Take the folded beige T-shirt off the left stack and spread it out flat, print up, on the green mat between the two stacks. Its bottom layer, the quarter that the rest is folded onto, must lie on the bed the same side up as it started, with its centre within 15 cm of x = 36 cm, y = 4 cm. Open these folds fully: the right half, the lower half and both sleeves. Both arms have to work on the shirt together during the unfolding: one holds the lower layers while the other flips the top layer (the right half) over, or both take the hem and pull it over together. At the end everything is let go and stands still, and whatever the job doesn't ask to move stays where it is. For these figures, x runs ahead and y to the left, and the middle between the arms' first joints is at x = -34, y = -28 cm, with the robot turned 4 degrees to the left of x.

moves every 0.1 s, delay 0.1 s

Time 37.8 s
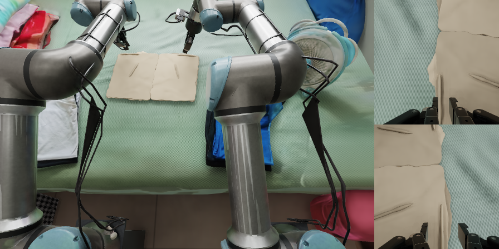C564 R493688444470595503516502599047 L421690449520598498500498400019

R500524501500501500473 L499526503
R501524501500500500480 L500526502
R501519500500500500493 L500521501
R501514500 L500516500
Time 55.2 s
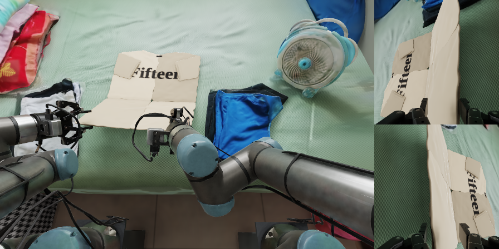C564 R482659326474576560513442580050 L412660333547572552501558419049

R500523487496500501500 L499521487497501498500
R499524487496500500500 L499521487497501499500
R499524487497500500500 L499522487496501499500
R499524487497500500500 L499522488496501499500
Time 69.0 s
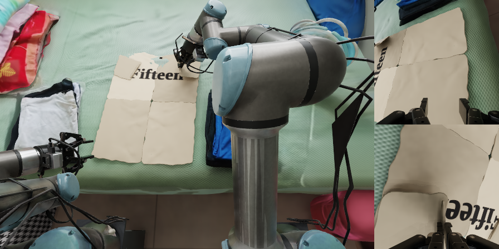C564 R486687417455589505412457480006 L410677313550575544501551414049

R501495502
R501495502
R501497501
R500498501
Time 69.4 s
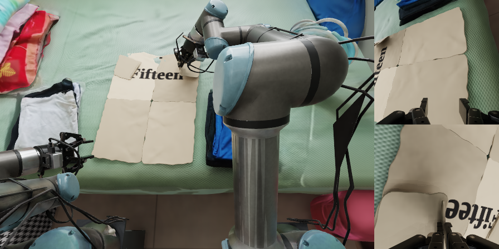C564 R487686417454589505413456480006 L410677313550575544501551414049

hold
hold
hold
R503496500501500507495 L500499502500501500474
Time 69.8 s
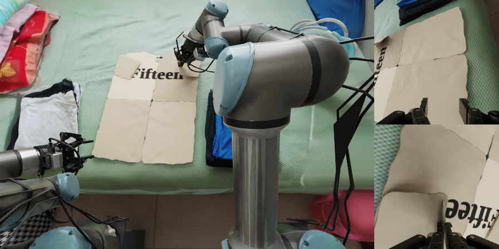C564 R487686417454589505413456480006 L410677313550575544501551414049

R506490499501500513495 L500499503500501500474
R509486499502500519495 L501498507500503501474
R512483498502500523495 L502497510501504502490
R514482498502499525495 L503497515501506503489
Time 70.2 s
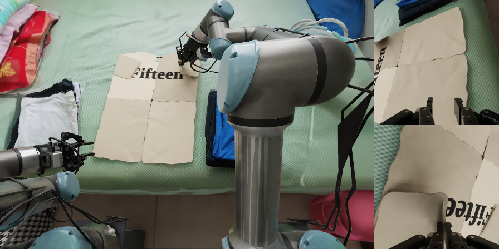C564 R488684417447584506417449479006 L410677313550575544500551414029

R515482497502499526495 L503496518501508504500
R512486498502499521495 L502497515501507504500
R513487498502500520495 L503496517501508504500
R513488498502500520495 L503496518501508504500
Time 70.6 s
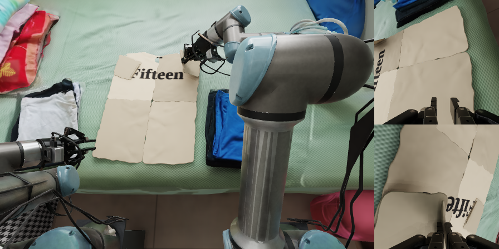C564 R491680417431572507429433478006 L411676317550576542494551414023

R512490498502500517495 L503496516501507504500
R513490498502500518495 L503496518501508504500
R514491498502500520495 L503496519501508504500
R513494498501500517495 L503496517500507504500
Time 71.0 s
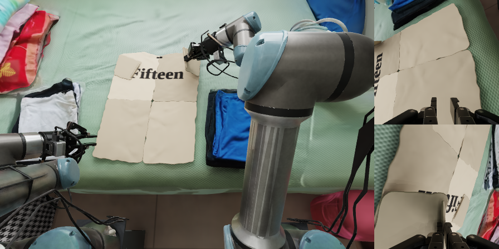C564 R494676417421560508440424476006 L412675321550577539487551415023

R514495497501500519495 L503496518500508504500
R516495497501500520495 L503496519500509504500
R514496497501500517495 L503496517501508504500
R514497498501500518495 L503496518501508504500
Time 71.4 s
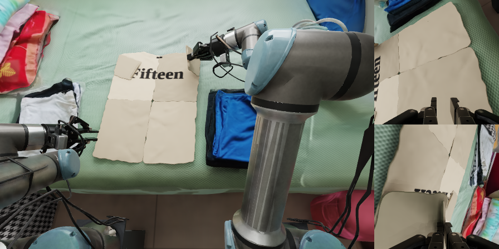C564 R497674416412547509452416475006 L412675325550579536479551416023

R515497498501500518495 L503497519501508504500
R513498498501500515495 L503497517501507504500
R512499498500500514495 L503497518501508504500
R510500498500500512495 L503497519501509504500
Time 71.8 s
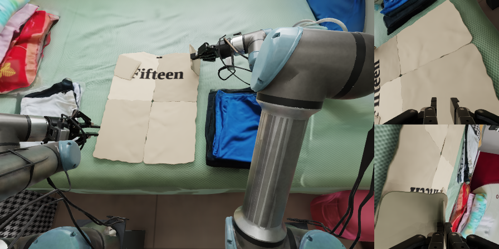C564 R500672416407534509464410474006 L413674330550580533472551418023

R508501498500500509495 L503498517501507504500
R506501499500500508495 L503497518500508504500
R506501500500500507495 L503497519500508504500
R504501500500500505495 L503498517500507504500
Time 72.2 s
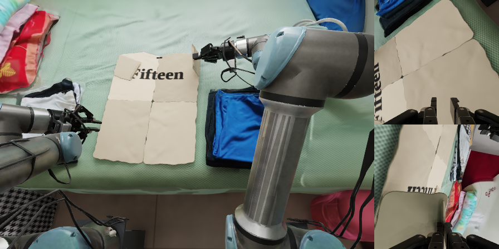C564 R502672415404526509472408473006 L414673334549581530465550421023

R504502500500500504495 L503498518501508504500
R503502500500500503495 L503498519501509504500
R502502499 L503498517501508504500
R502502499500500502537 L503498518501508504500
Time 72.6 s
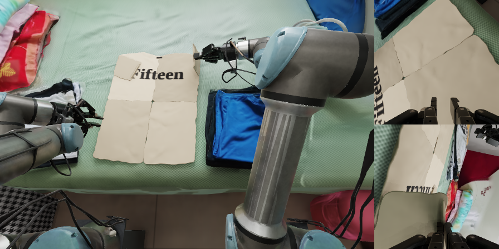C564 R503672416403523509475407473006 L415672338549583527459549424023

R501502499500500501537 L503498519501509504500
R501502500500500501537 L503498517500507504500
R501502500499500497537 L503498518500508504500
R501502500499500493527 L503498519500508504500
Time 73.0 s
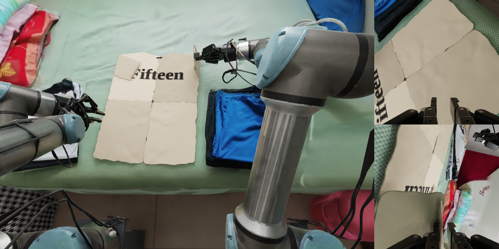C564 R504672415403522509477407473022 L415672343548584524452548427023

R501501500499500493512 L503499517501507504500
R500501500498501486500 L503499518501508504500
R499500500498501481500 L503499519501509504500
R499500500498501481500 L503499517501508504500
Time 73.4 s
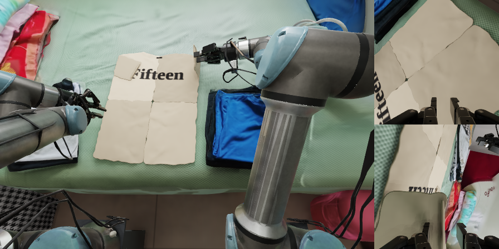C564 R504673415404528509471408474042 L416672347546586522446547430023

R500500500498501477500 L503499518501508504500
R500501500498501475500 L503499520501509504500
R500500500499500478500 L503499517500507504500
R500501500499500476500 L503499518500508504500
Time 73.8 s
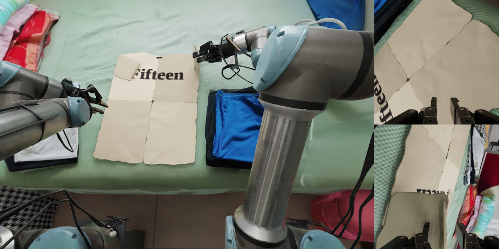C564 R504674415411545508455414476042 L417671351545587519440546435023

R500501501499500474500 L503500519500508504500
R500500502499501478500 L503500517500507504500
R500500502499501476500 L503500518501508504500
R501500502498501474500 L503500520501509504500
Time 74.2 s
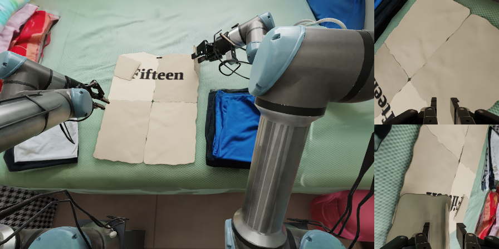C564 R504675415421561507439424477042 L418671355543589516434544439023

R500499501499501478500 L503500517501508504500
R501499501498501476500 L503500518501508504500
R501499501498501474500 L503501519501508504500
R501499501499501478500 L503501516500507503500
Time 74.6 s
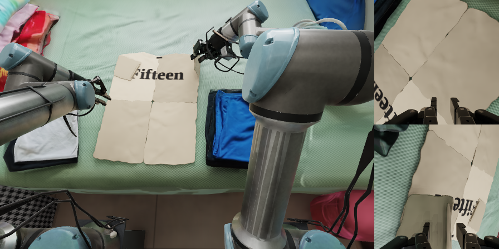C564 R504676415435576506425437478042 L418671360542590514429542444023

R501499501499501476500 L503501518500508504500
R502499501499501475500 L503501519500509504500
R502498501499501478500 L502501517501508504500
R505498501499501476500 L503501518501508504500
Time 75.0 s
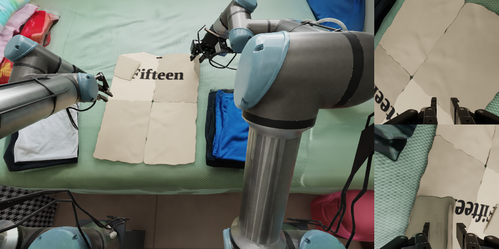C564 R505677415451587505414453480042 L419671364540591512424540449023

R508499501499501475500 L503502520501508504500
R508498501499501478500 L503502517501507504500
R512499501499501484500 L503502518501508504500
R514501500500500490500 L503502519501509504500
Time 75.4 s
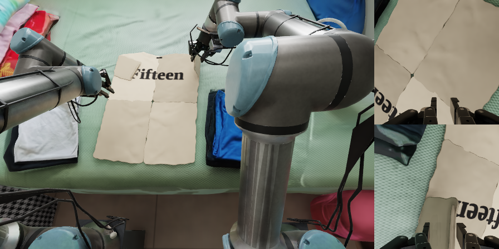C564 R506677415469595503407470480042 L420671368537592510420538454023

R517503500500500495500 L503502521501509505500
R519503499 L503503523501510505500
R518503499 L503503521500509505500
R519504499 L503503521500509505500
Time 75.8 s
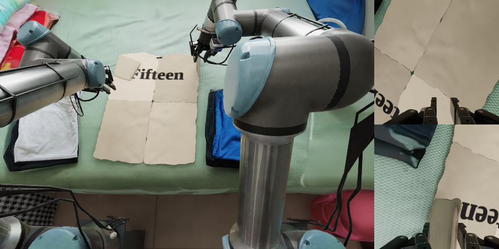C564 R510678415474597503405475480042 L420672373535593508415535461023

R519503500 L504503521500509505500
R519504500501501501500 L504504522501510505500
R520505500 L504504523501510505500
R517505500 L503504521501509504500
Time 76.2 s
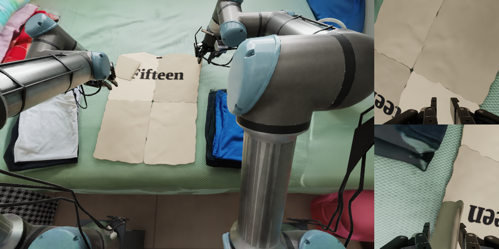C564 R514680414474597502405475480042 L421673378531595506411531467023

R516506500501501503500 L503504521501509504500
R516507500502501505500 L503504521501509504500
R516508500502501507500 L504505522501510505500
R516509500502500508500 L504505523501510505500
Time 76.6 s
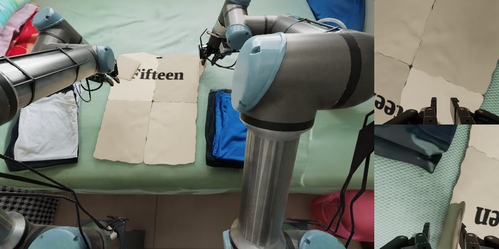C564 R518682414472596503406473480042 L422674383528596504408529475023

R514508500502500507500 L503505521500510505500
R513509500502500507500 L503505521500510505500
R513511500502500508500 L503505521500510505500
R513513500501501508500 L503506522501510505500
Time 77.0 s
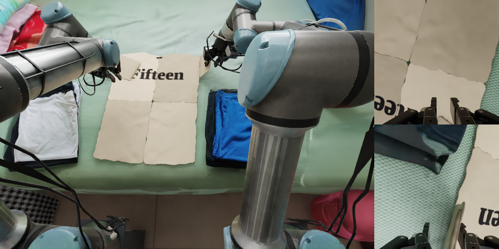C564 R522684414466594504408467480042 L423675389525597503405525483023

R513516500501501509500 L504506523501510505500
R511514500501501508500 L503506521501509504500
R510515500501501507500 L504506521501509504500
R509514500501500505500 L503506522501509504500
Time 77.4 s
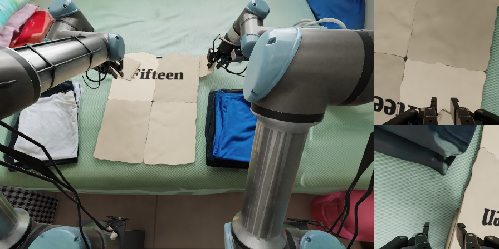C564 R525688414459591504410461480042 L424676394521598501403521491023

R508515500501500504500 L504507522501510505500
R508515500501500503500 L504507523501510505500
R507514500501501503500 L503506521500509505500
R510510500 L503507521500509505500
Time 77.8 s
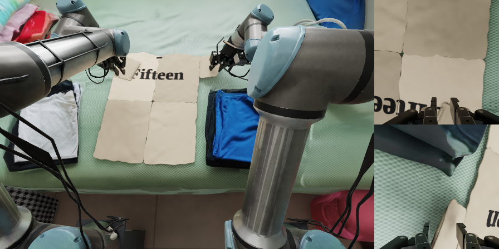C564 R527691413455589505412457479042 L425677399518598501402518498023

R513506500 L503507522500509505500
R512503500 L503506519501508504500
R513499499 L503506519501508504500
R514497499 L503507520501509504500
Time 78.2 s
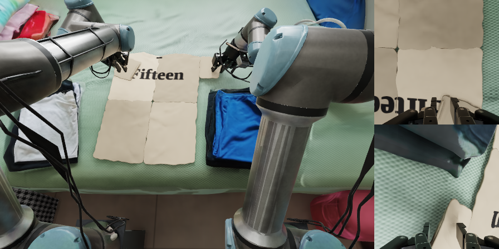C564 R529693413454589505413456479042 L425679404514599500401514506023

R512495499 L503506517501508504500
R512490500 L503507518500508504500
R511486500 L503507519500508504500
R509486500 L503506517500507504500
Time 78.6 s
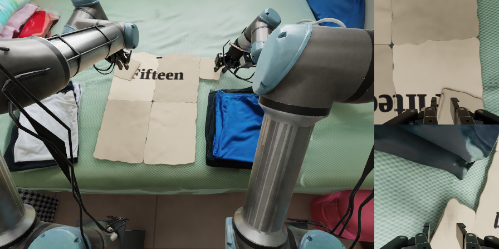C564 R532693413454588505413455480042 L426680408511599500401511512023

R507483500 L503506518501508504500
R505482501 L503507519501508504500
R504481501 L503507519501509504500
R503481502 L503507519501508504500
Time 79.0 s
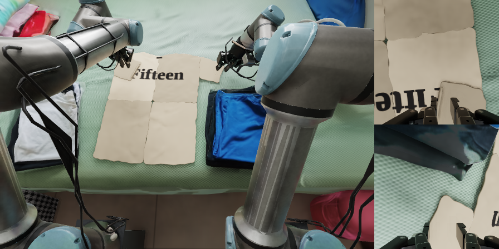C564 R534690412454588505413455480042 L427682413507600499402507519023

R502484502 L502506515500507503500
R502484502 L502505513500506503500
R501484502 L501504511500505502500
R501483502 L501504511500505502500
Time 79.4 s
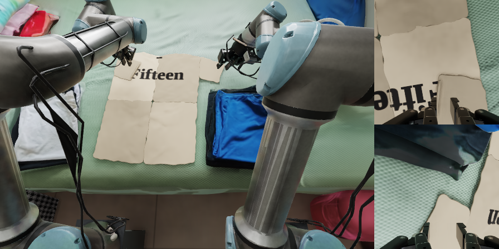C564 R535687412454588505413455480042 L427683417505600500403505525023

R501483502 L501504510500504502500
R500484502 L501504510500504502500
R500485502 L501504509500504502500
R500486502 L501504508500504502500
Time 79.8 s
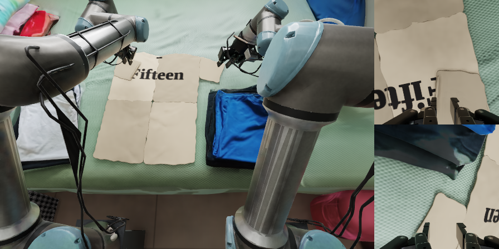C564 R535684412454588505413455480042 L428684419503600499404503528023

R500487501 L501503507501503502500
R500488501 L501503506501503502500
R500488501 L501503506
R500489502 L501502506
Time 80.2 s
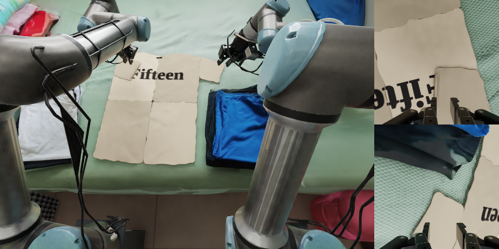C564 R535681412454588505413455480042 L428684421501600500405501531023

R500490502 L501502505500502501500
R500491502 L501502505
R500491502 L501502504
R500492502 L501502504500502501500
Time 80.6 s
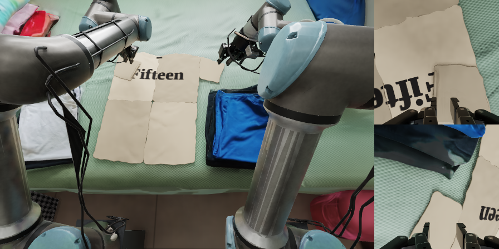C564 R535680412454588505413455480042 L428685422501600500405501532023

R500492502 L501502504
R500492502 L500502503
R500492501 L500502503
R500492501 L500502503500502501500
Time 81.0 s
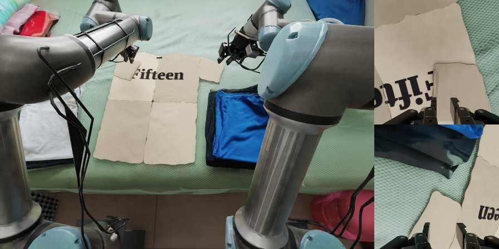C564 R535679412454588505413455480042 L428685423500600500406500533023

R500492501 L500502503
R500492502 L501502503
R500492502 L501502503
R500492502 L501502503500502501500
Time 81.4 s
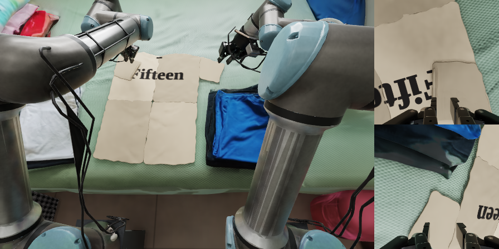C564 R535678412454588505413455480042 L428685424499600500406499535023

R500493502 L500501503
R500494502 L500501502
R500495501
R500496501
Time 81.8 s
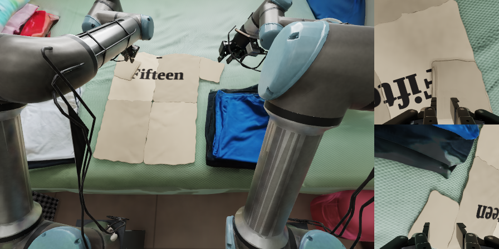C564 R535677412454588505413455480042 L429686424499600500407499536023

R500496501
R500497501
hold
hold
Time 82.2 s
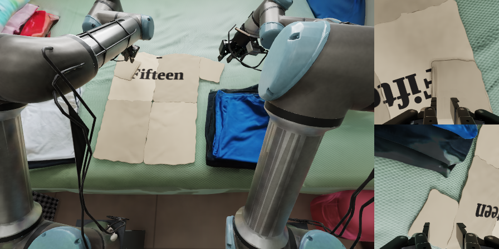C564 R535676413454589506413456480042 L429686424499600500407499536023

hold
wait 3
L501505498500499500494
L503511496501499500494
L504516494501499500494
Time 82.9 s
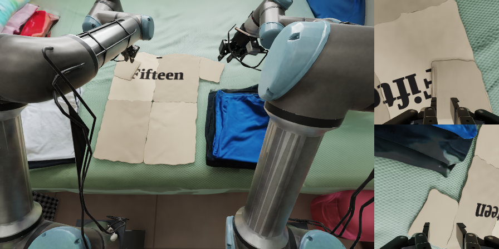C564 R535675413454589506412456480042 L429686424499600500407499536023

L506519492
L507520491502499500500
L507521490
L506522491
